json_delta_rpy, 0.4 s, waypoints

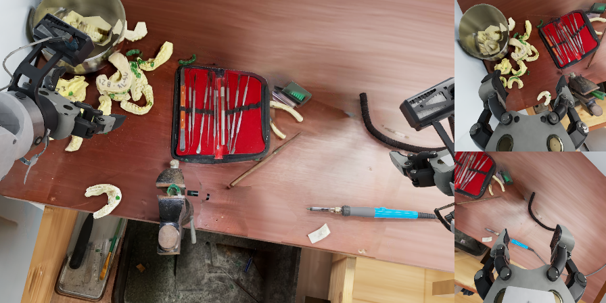R 516 -247 160, 61 28 -74, 57 -80 16, 88. L 493 246 156, 61 -17 -78, -34 -94 -5, 103. Camera 237 -12 778, 33 6 -94, 18 -98 0

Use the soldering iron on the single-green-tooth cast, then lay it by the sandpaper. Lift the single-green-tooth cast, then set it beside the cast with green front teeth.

{"right": {"position": {"x": -27.2, "y": -16.3, "z": -28.7}, "rotation": {"roll": -10.4, "pitch": 9.5, "yaw": 15.7}, "grip": 0.55}, "left": {"position": {"x": -43.4, "y": -2.4, "z": -25.1}, "rotation": {"roll": 4.3, "pitch": 8.9, "yaw": -7.6}, "grip": 0.75}}
